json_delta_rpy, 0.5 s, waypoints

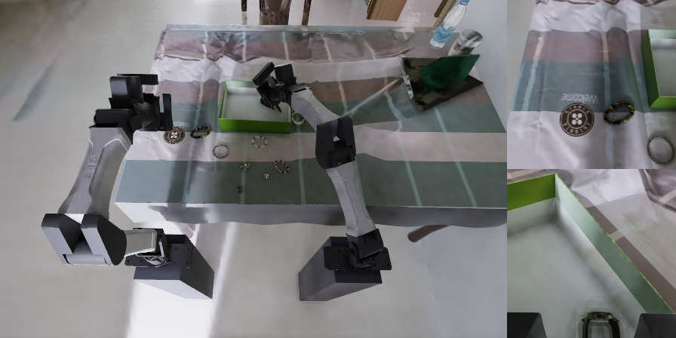R 614 -33 44, 60 52 -61, 75 -63 21, 20. L 336 302 234, 75 -2 -66, -2 -100 1, 74. Camera -181 8 886, 49 1 -87, 2 -100 0

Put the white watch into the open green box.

{"right": {"position": {"x": -32.9, "y": -44.7, "z": 76.7}, "rotation": {"roll": 0.3, "pitch": 0.5, "yaw": -3.1}}, "left": {"position": {"x": -0.1, "y": 0.0, "z": -0.3}}}
